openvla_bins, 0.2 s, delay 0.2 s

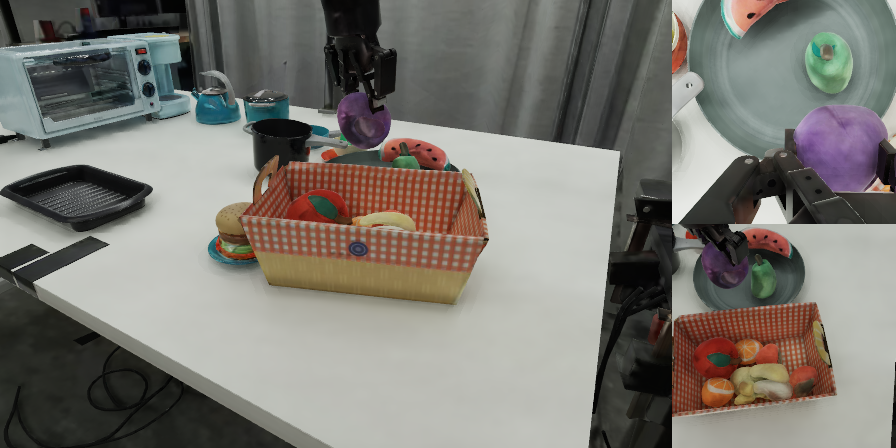R 44 -164 652, 17 83 53, 54 37 -76, 54. Camera 316, -1 -88 -47

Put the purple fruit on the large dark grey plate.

128 138 133 128 128 128 42
